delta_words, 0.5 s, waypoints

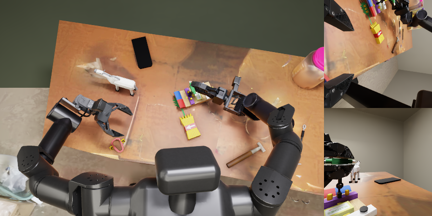R 163 1177 520, -91 0 41, 0 100 0, 14. L -137 1186 317, 81 50 -29, -34 0 -94, 99. Camera 1315, 1 95 32, 100 -1 0

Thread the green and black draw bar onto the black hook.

R left 6 up 1 near 3 tipaway 2 cw 1 tipright 6 close 14 L right 0 tipaway 0 open 1
